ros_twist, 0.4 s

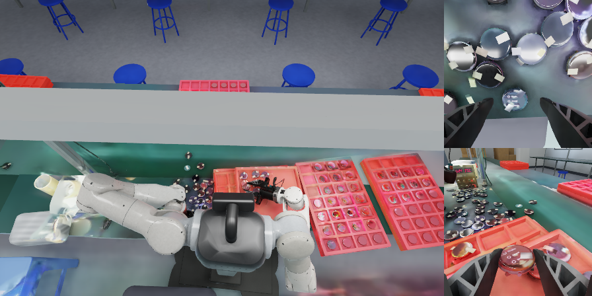R 291 -92 131, 37 83 -41, 92 -40 0, 40. L 128 238 56, -14 -1 -99, -1 -100 1, 62. Camera -160 24 1283, 51 2 -86, 3 -100 0

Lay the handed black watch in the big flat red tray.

right_twist: {linear: {x: -0.018, y: -0.244, z: -0.007}, angular: {x: 0.05, y: -0.03, z: 0.00}}
right_gripper: {position: 0.024}
left_twist: {linear: {x: -0.005, y: 0.005, z: -0.003}, angular: {x: 0.03, y: 0.00, z: 0.00}}
left_gripper: {position: 0.063}
